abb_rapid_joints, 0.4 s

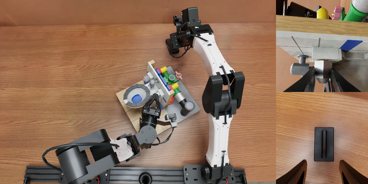R joints 8 137 122 -45 -3 -5, 581 -153 103, 48 12 -87, 25 -97 0, 48. L joints -63 102 26 71 -48 83, 280 -36 155, 96 -27 -6, -7 -4 -100, 22. Camera 25 33 888, 36 0 -93, 0 -100 0
T_ROB_R: MoveAbsJ [7.9,136.7,122.2,-45.4,-3.3,-4.8], vmax, fine, tool0;
T_ROB_R: g_MoveTo 48.3;
T_ROB_L: MoveAbsJ [-62.5,101.8,26.2,70.7,-48.1,82.9], vmax, fine, tool0;
T_ROB_L: g_MoveTo 21.7;

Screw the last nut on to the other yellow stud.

T_ROB_R: g_MoveTo 47.9;
T_ROB_L: g_MoveTo 18.3;
